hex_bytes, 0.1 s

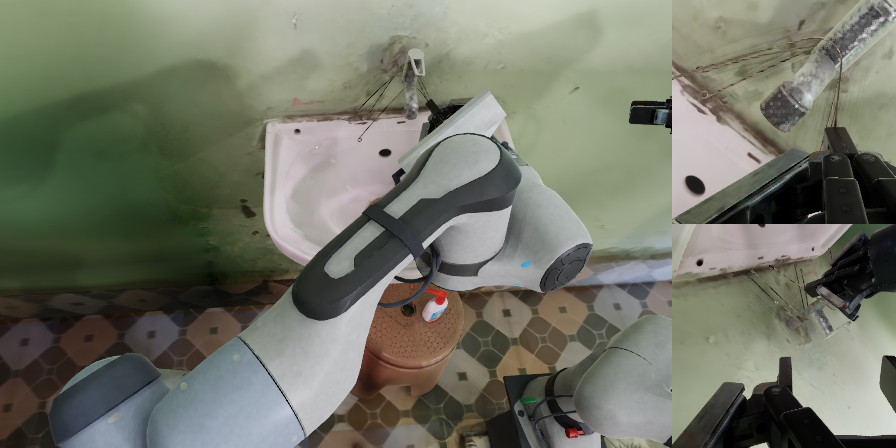R 409 440 440, -85 36 38, -52 -50 -69, 56. L 172 535 531, -25 27 93, 71 -60 37, 2. Camera 1511, 3 86 51, 100 -4 0

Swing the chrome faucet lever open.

8008008008008008005BC7DC7E1803800800800FFF
